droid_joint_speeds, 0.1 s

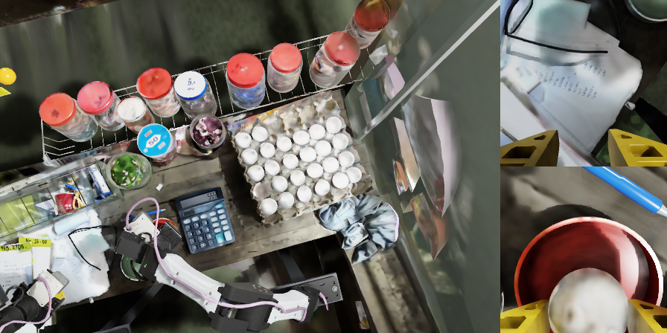R joints 56 124 91 -47 5 24, 265 49 37, 17 10 -98, 52 -85 0, 44. L joints 13 71 61 -75 14 68, 209 320 167, 15 -22 -96, -82 -57 1, 30. Camera 350 -231 1235, 4 -1 -100, -24 -97 0

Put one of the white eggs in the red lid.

[0.00, -0.04, 0.06, -0.09, 0.00, -0.02, 0.32, 0.00, 0.00, 0.00, 0.00, 0.00, 0.00, 0.68]
